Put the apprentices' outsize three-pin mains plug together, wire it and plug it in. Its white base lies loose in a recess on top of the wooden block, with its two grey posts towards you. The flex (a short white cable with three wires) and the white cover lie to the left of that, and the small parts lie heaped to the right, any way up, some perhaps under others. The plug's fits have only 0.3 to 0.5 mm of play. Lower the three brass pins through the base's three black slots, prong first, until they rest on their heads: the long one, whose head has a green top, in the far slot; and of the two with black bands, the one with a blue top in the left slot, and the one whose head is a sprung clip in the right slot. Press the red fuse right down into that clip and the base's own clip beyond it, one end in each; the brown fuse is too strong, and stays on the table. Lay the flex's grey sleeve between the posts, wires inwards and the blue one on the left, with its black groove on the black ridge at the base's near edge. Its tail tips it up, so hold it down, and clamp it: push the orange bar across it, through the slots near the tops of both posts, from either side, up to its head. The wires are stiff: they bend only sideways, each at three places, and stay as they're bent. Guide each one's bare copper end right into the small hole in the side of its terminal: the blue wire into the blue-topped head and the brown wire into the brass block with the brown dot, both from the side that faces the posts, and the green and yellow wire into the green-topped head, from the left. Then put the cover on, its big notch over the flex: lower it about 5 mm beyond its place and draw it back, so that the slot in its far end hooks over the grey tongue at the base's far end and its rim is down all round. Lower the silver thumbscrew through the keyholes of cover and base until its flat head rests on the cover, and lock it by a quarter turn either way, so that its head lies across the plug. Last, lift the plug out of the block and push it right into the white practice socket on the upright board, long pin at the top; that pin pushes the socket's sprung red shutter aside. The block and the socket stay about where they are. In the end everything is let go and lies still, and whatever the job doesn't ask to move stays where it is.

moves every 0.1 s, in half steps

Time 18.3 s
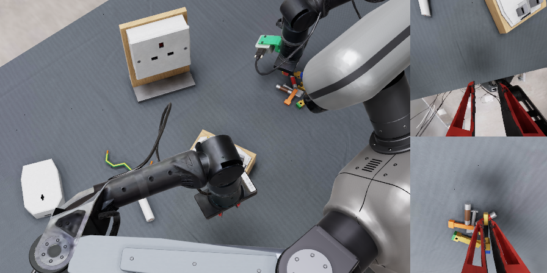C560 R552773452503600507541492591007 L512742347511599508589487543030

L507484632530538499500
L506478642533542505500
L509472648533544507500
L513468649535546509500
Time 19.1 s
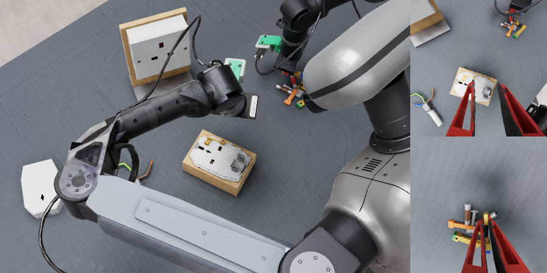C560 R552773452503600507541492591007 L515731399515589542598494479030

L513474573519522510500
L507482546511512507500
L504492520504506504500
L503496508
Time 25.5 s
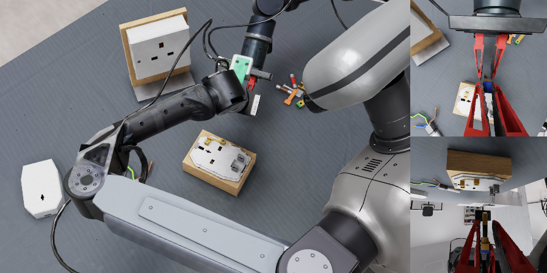C560 R516745406475555420595500470025 L516736405514586549596500472012

R500500500500502500527
R500500502500502500508
hold
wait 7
R503492514
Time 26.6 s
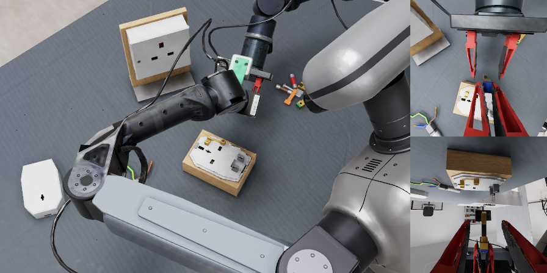C560 R516745406475555420595499469042 L516736405514586549596500472012

R514472541
R515464553
R506476544
R502492520
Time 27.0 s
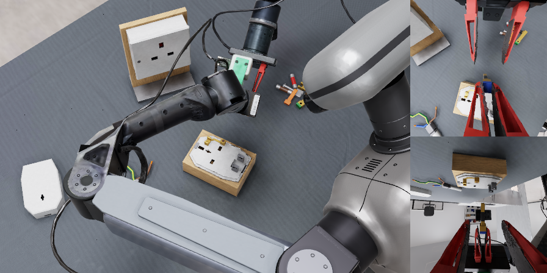C560 R518740412474555420595500469042 L516736405514586549596500472012

R500498504
hold
hold
R504506504502500498500
R517522512505504493500
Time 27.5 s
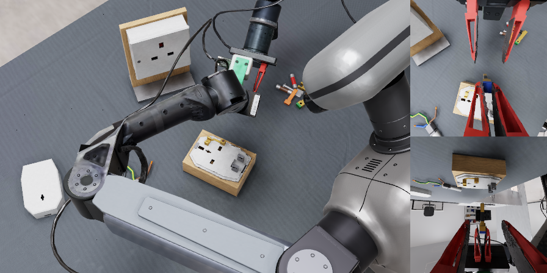C560 R518741413474556421595499469042 L516736405514586549596500472012

R536544523511510489500
R557566532516516482500
R575582543520520478500
R587588550522524478500
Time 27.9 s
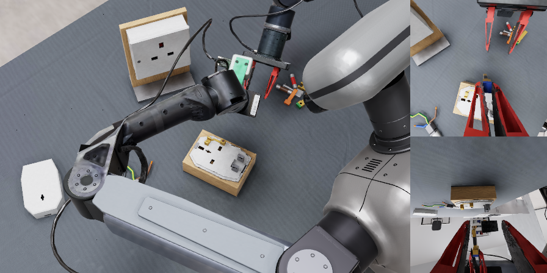C560 R529753419474569432590492458042 L516736405514586549596500472012

R598590553524528478500
R606586552524532480500
R608578552524534482500
R607566548524534484500
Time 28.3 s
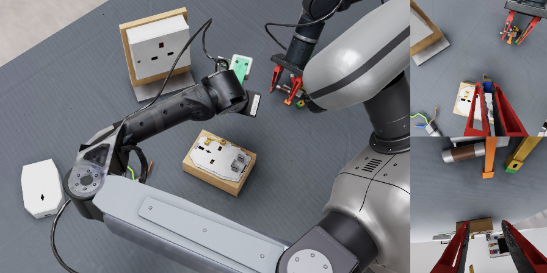C560 R546768430472583452578490438042 L516736405514586549596500472012

R601554544523532488500
R592542535521528492500
R583532530517526492500
R568520521514522495500
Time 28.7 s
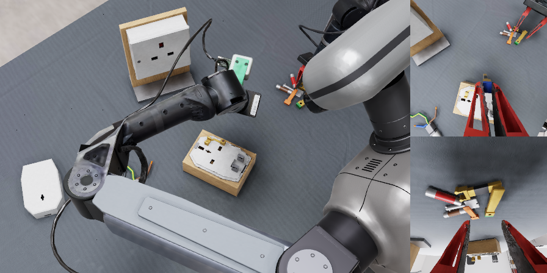C560 R562776437469590470564497423042 L516736405514586549596500472012

R552512515510516499500
R533508505506510499500
R518506500
R508502497
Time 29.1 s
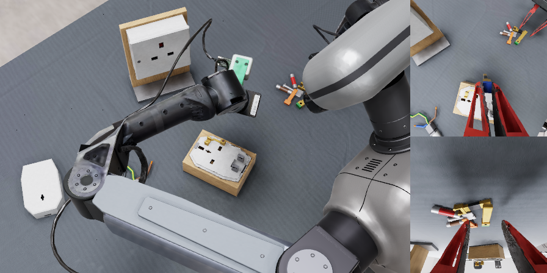C560 R567777439468591476559499419042 L516736405514586549596500472012

R504502496
R502502498
hold
R502502496
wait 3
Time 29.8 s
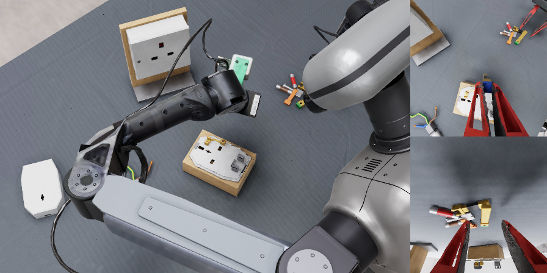C560 R567777438468592476559499419042 L516736405514586549596500472012

hold
L493508493496502502490
L475528474489506507490
L455552448479512510490
L438570426471514511490
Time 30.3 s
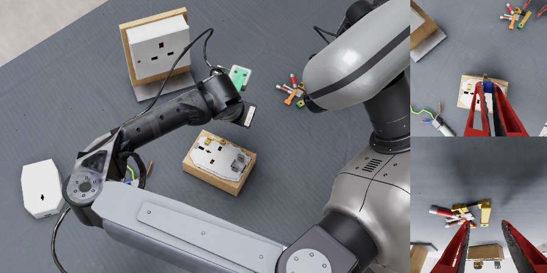C560 R567777438468592476559499419042 L512742398513591540593503462012

L433572416469514511490
L446560423473514507490
L465538447482508502490
L480516476492502501490
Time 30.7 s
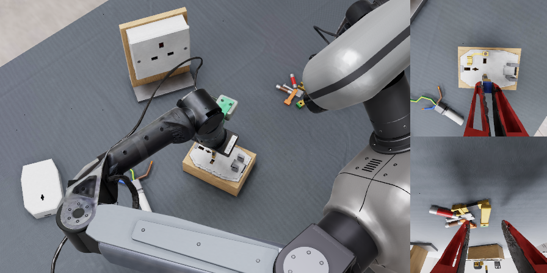C560 R567777438468592476559499419042 L504752386512596524588500453012

L491506493
L494502499
L494500499
L496500498
L496502498
L496502498
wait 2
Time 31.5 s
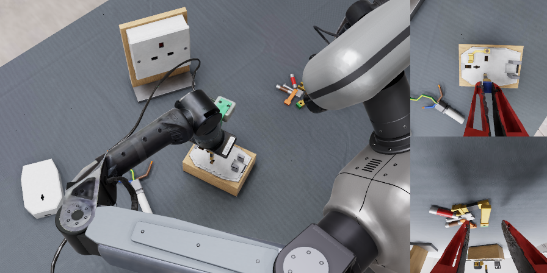C560 R567777438468592476559499419042 L503753385512597523589500454012

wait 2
L500502498
hold
L500504498
L500504498
L502506496
L502504498
L502504498
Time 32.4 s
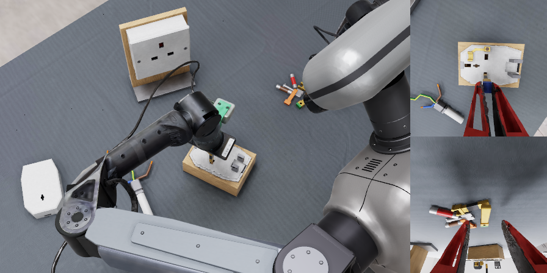C560 R567777438468592476559499419042 L503754385512597523589500454012

L500504500
L500506500
L502506498
L502504498
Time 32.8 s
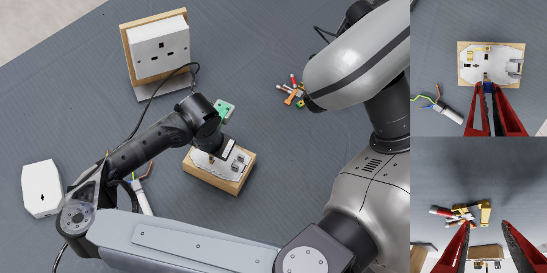C560 R567777438468592476559499419042 L503754384512597523589500454012

L502504498
L502504500
hold
hold
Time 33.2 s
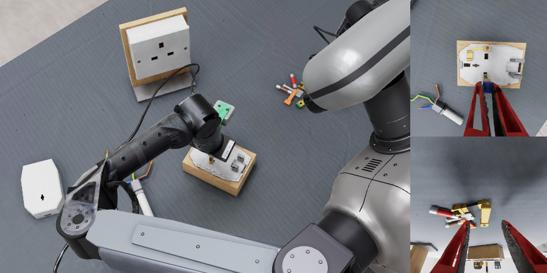C560 R567777438468592476559499419042 L503755384512597523589500454012

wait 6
L502500502
L504500502
L504500502
L504500502
L504500504
L504500504
L502502504
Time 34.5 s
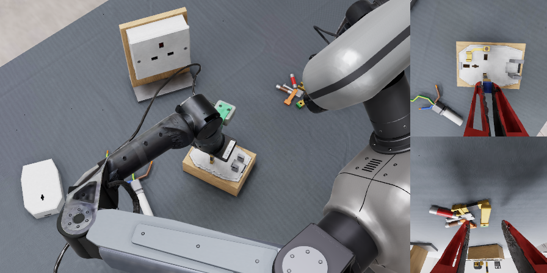C560 R567777438468592476559499419042 L504755384512597523589500454012

hold
L498502502
L498502502
hold
L498502500
L498502500
L498504500
L498504498
L498504496
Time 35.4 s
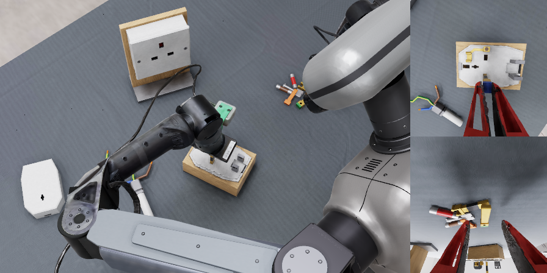C560 R567777438468592476559499419042 L504756384512597523588500453012

L497506494
L499504494
L499504494
L497504494
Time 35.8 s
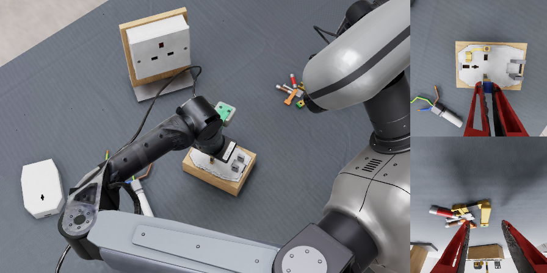C560 R567777438468592476559499419042 L504756384512597523588500453012

L498504496
L498502496
L498500496
L498502496
L498502496
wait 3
L500508500
L502514502
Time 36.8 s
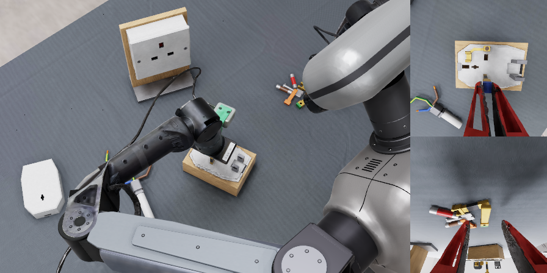C560 R567777438468592476559499419042 L504758384512596524589500454012

L502518502
L504518502
L502520502
L502520502
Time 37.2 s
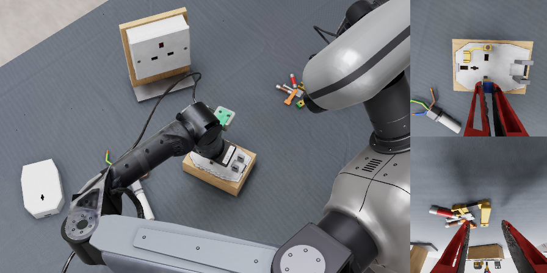C560 R567777438468592476559499419042 L504761384512596524589500454012

L504520502
L504518502
L504516502
L504514504
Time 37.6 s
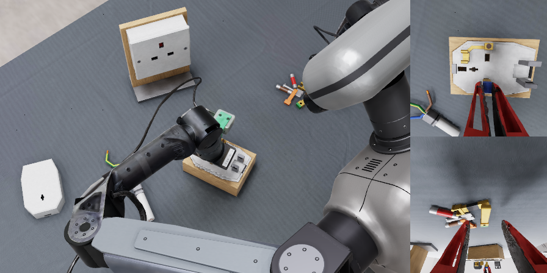C560 R567777438468592476559499419042 L504764384512596524589501454012

L504512504
L504510504
L504506504
L504502504
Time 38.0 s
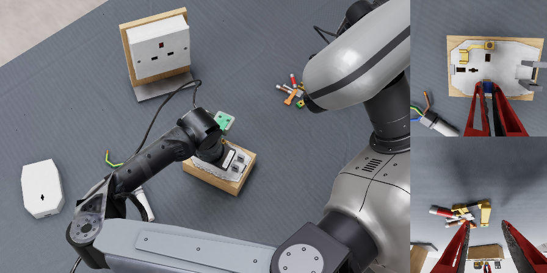C560 R567777438468592476559499419042 L504766384512597523589500454012

L504500504502502500514
L504500504502502500507
L506500501502500500505
L504500502
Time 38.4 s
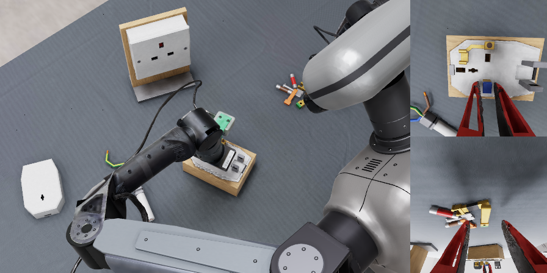C560 R567777438468592476559499419042 L504766384512596524589501454019

hold
hold
hold
L498486496
L495472490498500500500
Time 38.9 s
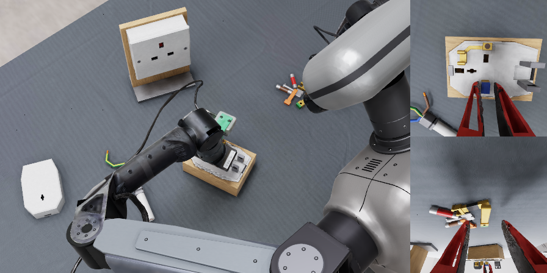C560 R567777438468592476559499419042 L504765384512596524588500453019

L491456491498498500511
L487446493500498500511
L489466495500500502506
L492486497
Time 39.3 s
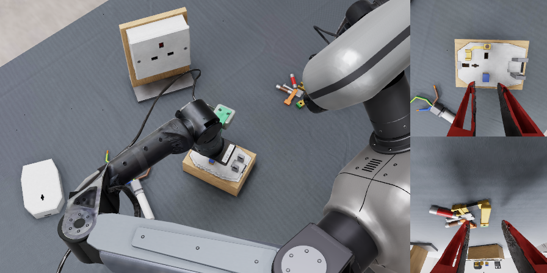C560 R567777438468592476559499419042 L503757384512596524588501453029

L498498496
hold
L498498498
L498500498
L498500498
hold
R498508500500498500480
R496514498500496502480
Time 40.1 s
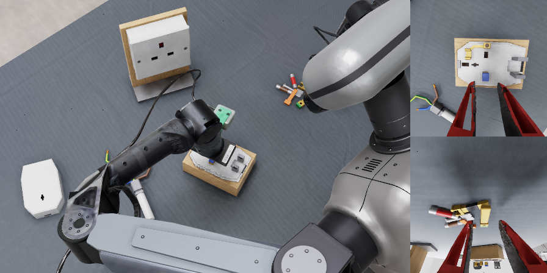C560 R567777438468591476559499420029 L503757383511597523589501454029

R496520496500496500488
R494520497
R491520495
R493518495
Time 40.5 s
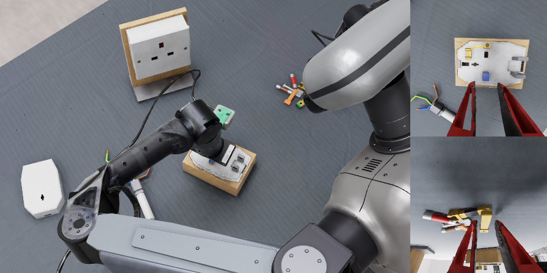C560 R567780437468592475561499420023 L503757383511597523589501454029

R494516497
R494512497
R494508499
R496504500
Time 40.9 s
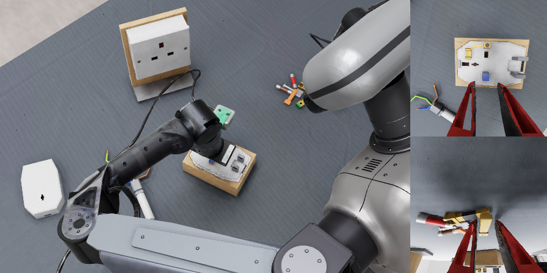C560 R566782437469592475561499421023 L503757383511597523589501454029

R496504502500502500478
R496504502500502500478
R498502502500502500488
R498502500500500500488
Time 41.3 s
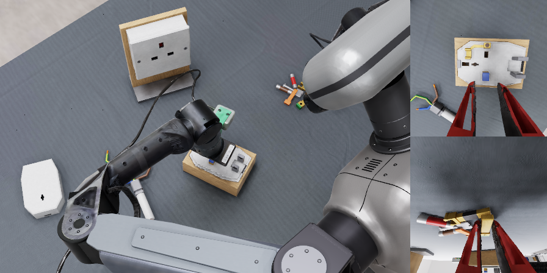C560 R566782437468591475560499420014 L503757383511597523589501454029

R498502500500500500488
R500472502
R504440504
R500444502
R499468508
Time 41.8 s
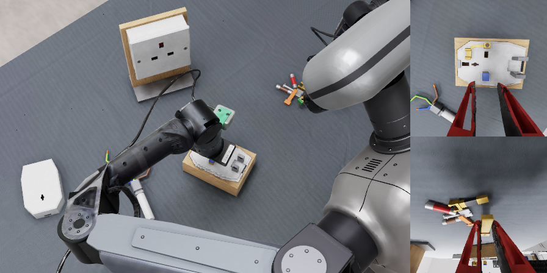C560 R566776437468591475560499420014 L503757383511597523589501454029

R500488504
R500492500
R500492500
R500492500
R500492500
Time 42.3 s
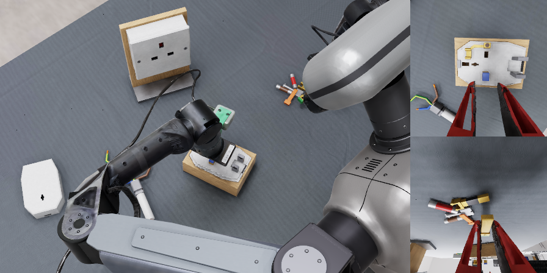C560 R566775437468591475560499420014 L503757383511597523589501454029

R500496500
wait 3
L502500502502500498500
L509498507505500493500
L516496515511502487500
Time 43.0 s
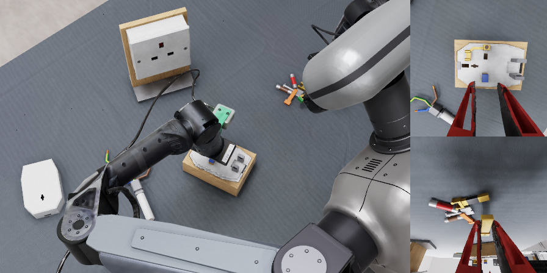C560 R566775437468591475560499420014 L504757384514596526589499454029

L522494522518504480500
L527490527522502476500
L527484529525502473500
L526474536531504473500
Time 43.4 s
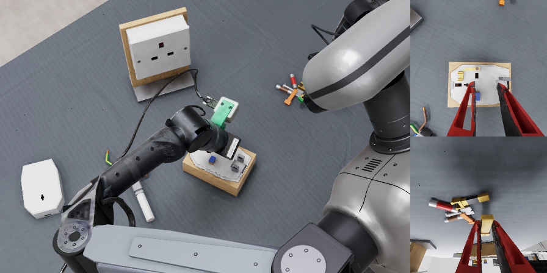C560 R566775437468591475560499420014 L511754390532586540586491450029

L522468536535502470500
L517460534537500470500
L511452531537500472500
L505446528538500474500
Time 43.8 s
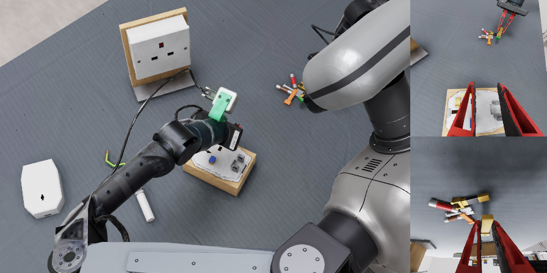C560 R566775437468591475560499420014 L516744397549564560583487446029

L498442524538498476500
L492442519538498478500
L487444513536498482500
L485452510531496485500
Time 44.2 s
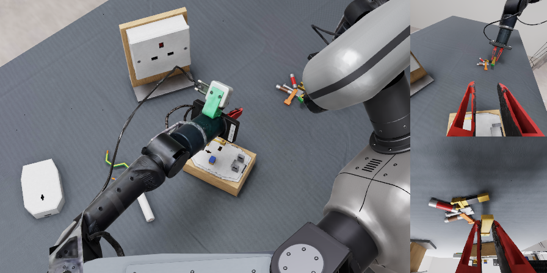C560 R566775437468591475560499420014 L516731401557538573581489443029

L482460506525496487500
L486470503519498492500
L488484501510498495500
L492496501
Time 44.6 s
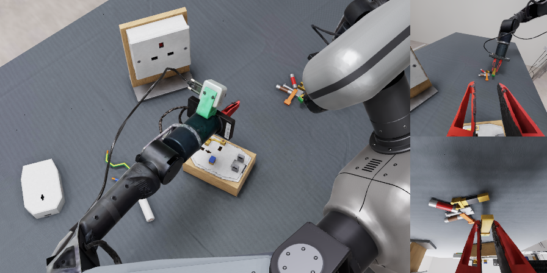C560 R566775437468591475560499420014 L514726401558527577581492442029

L494502503
L496502502
L496502502
hold
hold
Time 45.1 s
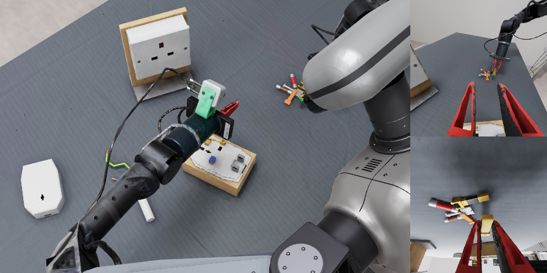C560 R566775437468591475560499420014 L514726401557526577581492442029

hold
hold
R496498496498500500490
R482492486492496503490
R463486474487490507490
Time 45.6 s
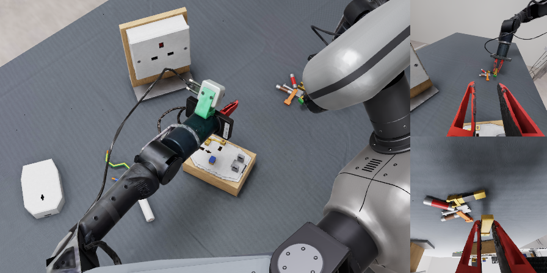C560 R565774435468590471562496421014 L513726402557526578581492443029

R440476464481486512490
R421466454477484516490
R406456447474482519490
R398444442472482521490
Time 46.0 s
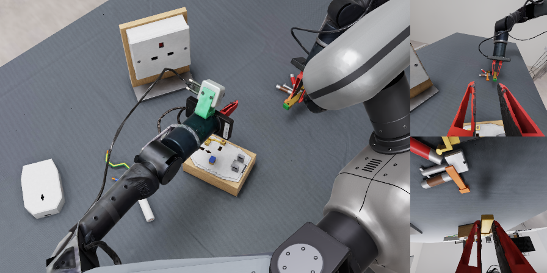C560 R552767425464580452570490430014 L513726402557526578581492443029

R392434440470484525490
R390426441473484527490
R394424446474488525490
R399424452476490524490
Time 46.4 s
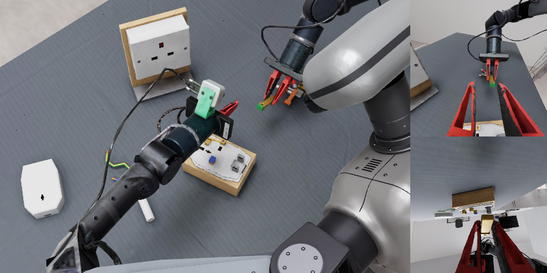C560 R533753415457562434578489438014 L513726402557526578581492443029

R409428459478492522490
R422438467482494518490
R441452474487496513490
R460470484493498509490
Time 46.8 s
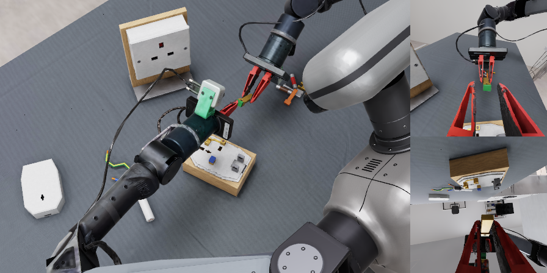C560 R520742409453549426581491442014 L513726402557526578581492443029

R481486492
R490496499
R494500503
R494500503
R494500503
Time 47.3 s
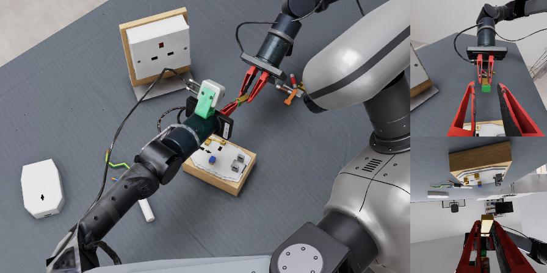C560 R519741408453548426581491443013 L513726402557526578581492443029

R494500501
R496500500
hold
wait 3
L505516506
